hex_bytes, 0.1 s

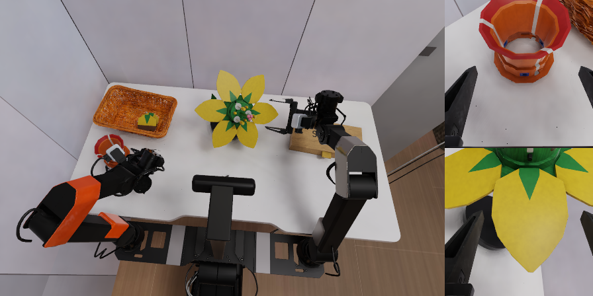R 173 694 493, -96 13 25, 10 -67 73, 88. L -348 798 370, -61 47 64, 72 0 69, 96. Camera 889, 1 89 46, 100 -1 0

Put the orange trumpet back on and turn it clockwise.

7FD7FE8558008008001527ED80A8B17F67FC80A000
